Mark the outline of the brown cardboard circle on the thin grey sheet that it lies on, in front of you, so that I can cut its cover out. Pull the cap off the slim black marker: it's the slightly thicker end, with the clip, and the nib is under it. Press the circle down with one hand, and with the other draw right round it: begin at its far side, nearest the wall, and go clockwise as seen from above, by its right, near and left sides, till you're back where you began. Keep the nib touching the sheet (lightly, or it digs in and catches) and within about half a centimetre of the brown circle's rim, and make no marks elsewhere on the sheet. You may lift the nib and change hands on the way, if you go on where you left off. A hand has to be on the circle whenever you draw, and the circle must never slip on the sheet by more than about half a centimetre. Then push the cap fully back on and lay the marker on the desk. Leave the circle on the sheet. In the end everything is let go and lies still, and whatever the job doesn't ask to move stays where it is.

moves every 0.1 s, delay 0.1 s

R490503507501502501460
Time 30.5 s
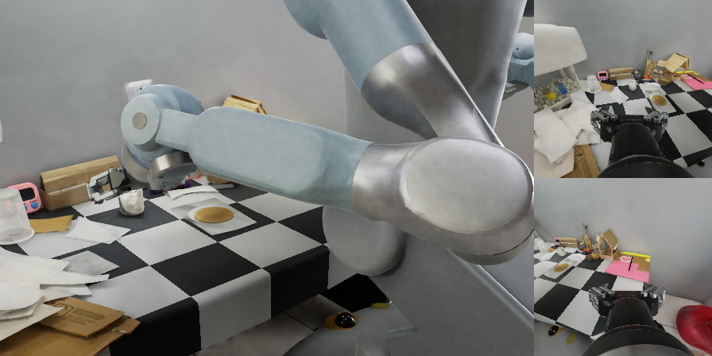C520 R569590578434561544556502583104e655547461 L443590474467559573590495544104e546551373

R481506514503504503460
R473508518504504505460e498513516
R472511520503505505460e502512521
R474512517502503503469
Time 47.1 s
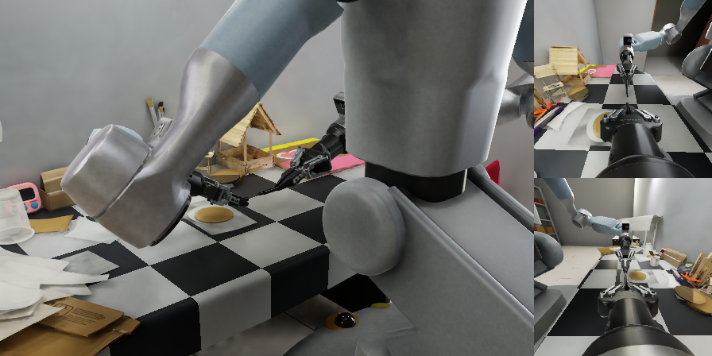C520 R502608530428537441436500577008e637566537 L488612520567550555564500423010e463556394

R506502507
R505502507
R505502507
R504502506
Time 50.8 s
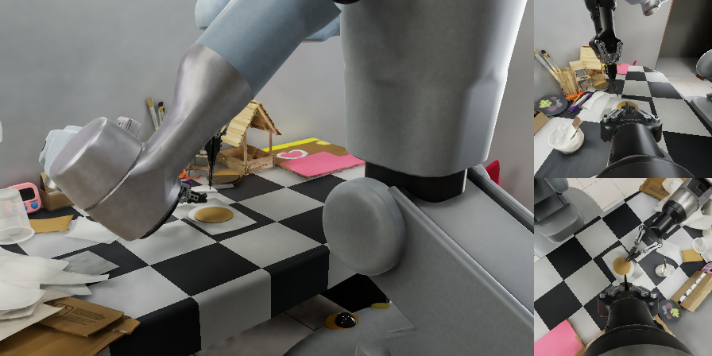C520 R468600540495598482400494495008e560528576 L467611523560550563572500431010e461555396

R490502495509493496494 L495504504
R493502494507494497494 L496504503499499500491
R494502496507495497494e479473494 L497504503
R496502495505496498494e482470496 L498503502
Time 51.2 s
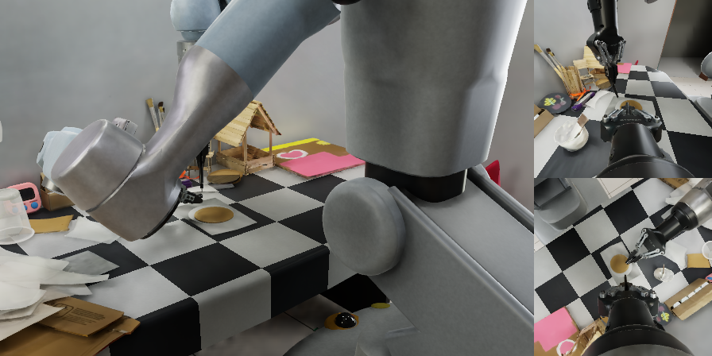C520 R464600537501600494401500485008e548520573 L465612524559550564573500432010e461556397

R498503503504499499494 L499504502
R501506502 L500506501
R501507499e496486500 L501506501
R501507499e496482501 L501505502
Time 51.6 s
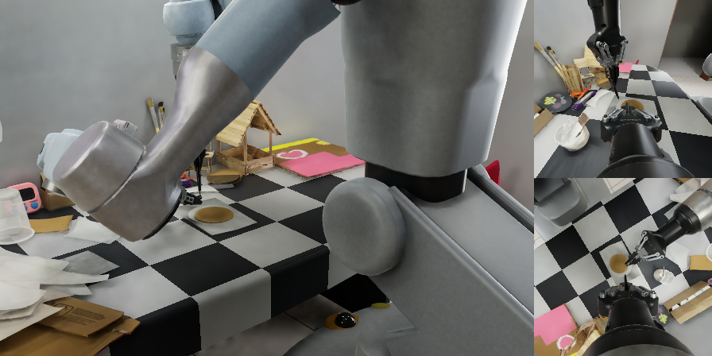C520 R463602536502600498401501483008e544514572 L465613525559550564574500432010e461556398

R501505503 L501505502
R501505501 L501505501
R501503499 L500504500
R501502498e498492500 L500502500
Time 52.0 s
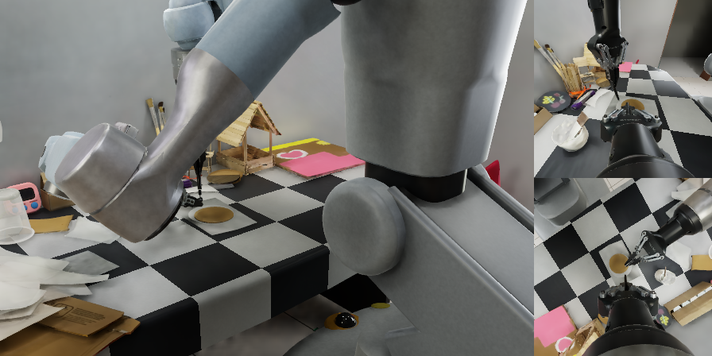C520 R463603537502600498401502483008e543510572 L465614526559550563574500432010e461557399

R500501498e498492500
hold
hold
hold
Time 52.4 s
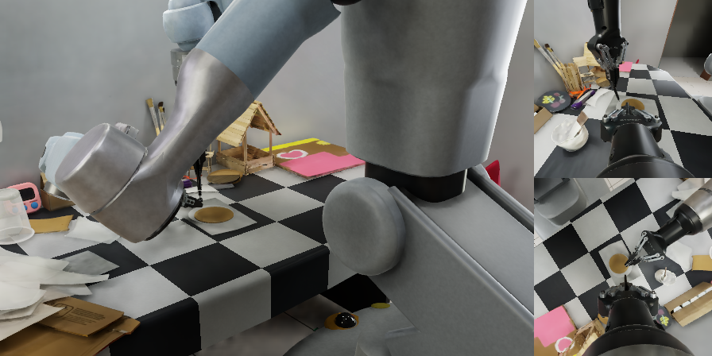C520 R463604537502600499401502483008e543508571 L465615526559550564574500432010e461557399

hold
hold
hold
hold
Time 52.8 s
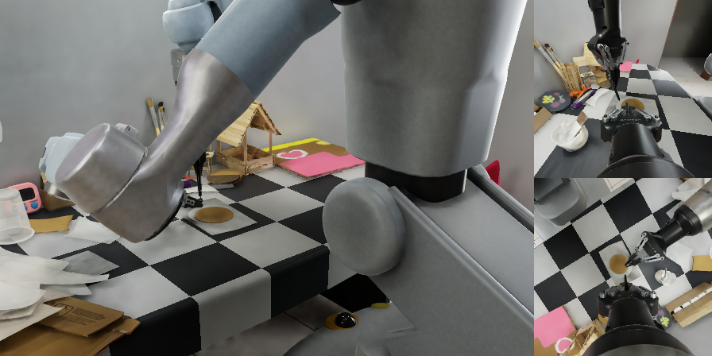C520 R463604536502600498401502483008e542508571 L465615526558550564574500432010e461557399

hold
R501503501 L504503506
R501506501 L508506512
R502506501 L507504510
R501507502e499493500 L502504501
